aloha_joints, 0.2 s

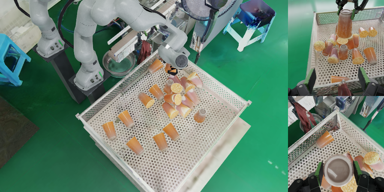R joints -41 20 -23 -116 48 112 -135, 370 -636 165, 45 42 -78, 70 -72 2, 63. L joints -33 36 -10 -100 -85 133 128, 464 -382 171, -18 -88 -44, -98 19 1, 88. Camera -459 -1096 1399, 36 30 -88, 65 -76 0
[-0.569, 0.626, -0.172, -1.746, -1.486, 2.323, 2.235, 1.00, -0.712, 0.341, -0.402, -2.022, 0.838, 1.949, -2.354, 0.72]

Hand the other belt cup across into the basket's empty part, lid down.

[-0.546, 0.590, -0.188, -1.793, -1.531, 2.300, 2.280, 1.00, -0.753, 0.380, -0.428, -2.000, 0.905, 1.984, -2.288, 0.26]
